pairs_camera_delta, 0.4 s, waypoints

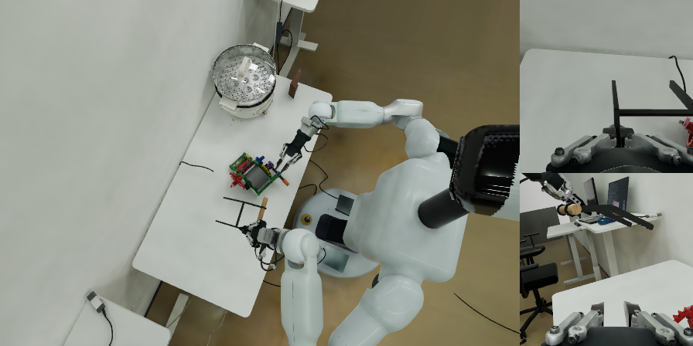R 76 -6 1130, -58 81 3, -76 -55 35, 24. L -67 203 989, -62 -2 79, 29 -93 21, 6. Camera 1336, 0 -23 -97

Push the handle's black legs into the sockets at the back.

R: position x=+0 y=+0 z=+0 grip=-1 | L: position x=+88 y=-62 z=+121 rotation rx=-7.9 ry=+14.2 rz=+21.2 grip=-6
